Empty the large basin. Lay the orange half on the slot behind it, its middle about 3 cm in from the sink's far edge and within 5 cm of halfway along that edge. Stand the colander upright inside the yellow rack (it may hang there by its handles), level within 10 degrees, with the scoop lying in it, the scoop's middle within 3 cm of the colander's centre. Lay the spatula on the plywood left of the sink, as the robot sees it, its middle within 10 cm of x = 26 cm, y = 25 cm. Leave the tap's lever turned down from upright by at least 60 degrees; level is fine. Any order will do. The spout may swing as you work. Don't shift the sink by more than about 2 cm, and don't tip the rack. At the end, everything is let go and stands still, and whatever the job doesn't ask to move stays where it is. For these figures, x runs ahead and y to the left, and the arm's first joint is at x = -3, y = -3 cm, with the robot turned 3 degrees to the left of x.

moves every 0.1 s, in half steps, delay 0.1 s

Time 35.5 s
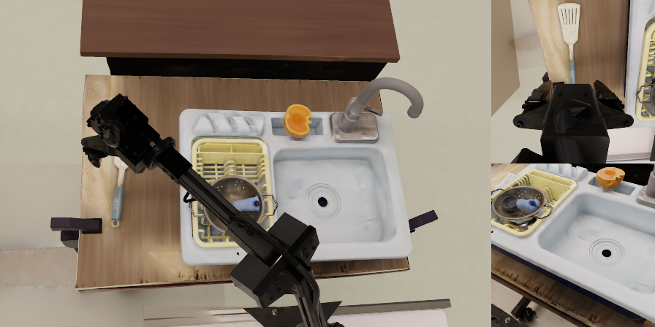C567 R483693321499600500400499507055

R496506499
R497504498
R495502497
R497502498
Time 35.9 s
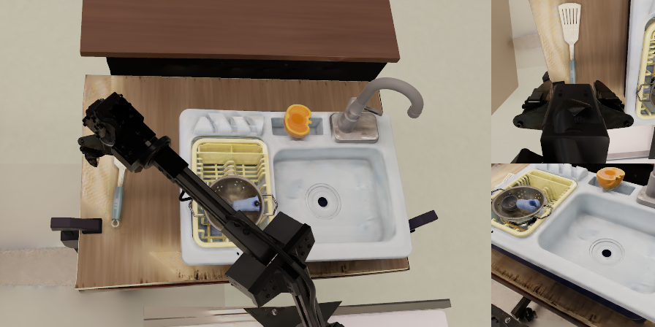C567 R483694321500600499400500507055

R497504501
hold
hold
hold
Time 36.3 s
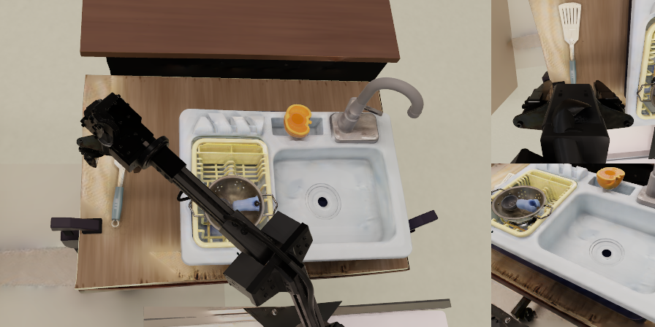C567 R483694321501600499400501507055

hold
hold
hold
hold
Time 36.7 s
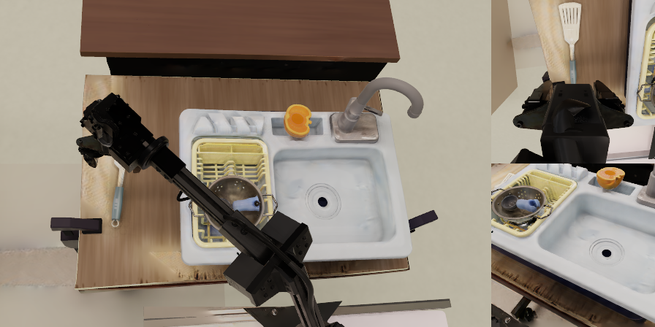C567 R483694321501600499400501507055

hold
hold
hold
hold
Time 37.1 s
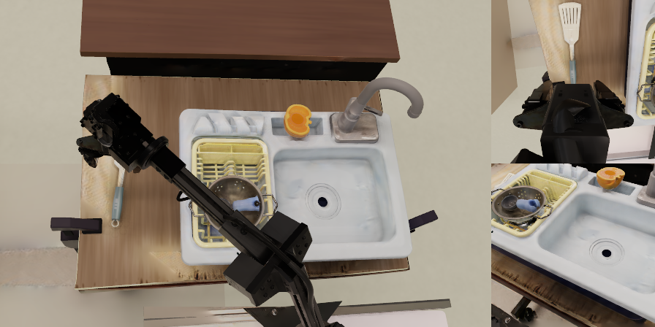C567 R483694321501600499400501507055

hold
hold
hold
hold
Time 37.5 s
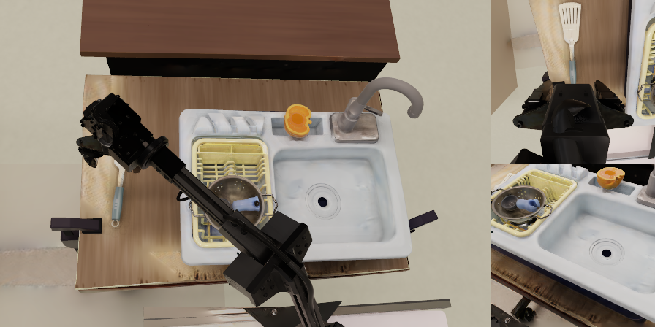C567 R483694321501600499400501507055

done
